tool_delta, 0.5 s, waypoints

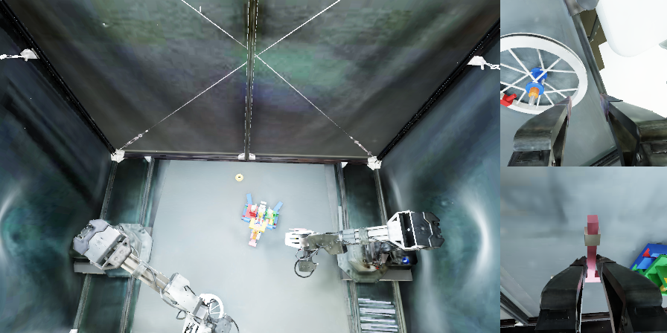R 232 1204 262, -2 97 26, -100 -3 6, 7. L -150 1169 -55, -4 95 -30, -33 -30 -90, 30. Camera 1269, 2 90 43, 100 -3 0

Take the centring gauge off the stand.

R523485532504499496493 L500500500500500500501
